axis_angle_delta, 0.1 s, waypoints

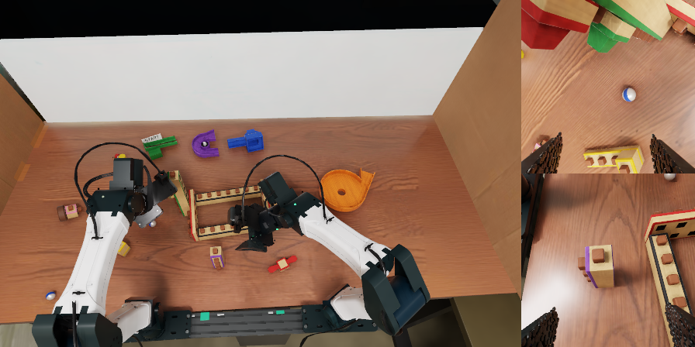R 191 10 168, -4 73 -68, 100 6 2, 70. L 279 264 201, 48 9 -87, -68 -59 -44, 57. Camera -150 -30 964, 56 -2 -83, -4 -100 0

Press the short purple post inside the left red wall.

right position: -0.8 1.8 -3.1; rotation: -0.30 0.21 0.93 5.9; gripper: 7.0
left position: 0.3 2.1 0.9; rotation: -0.49 -0.41 0.77 9.9; gripper: 5.7
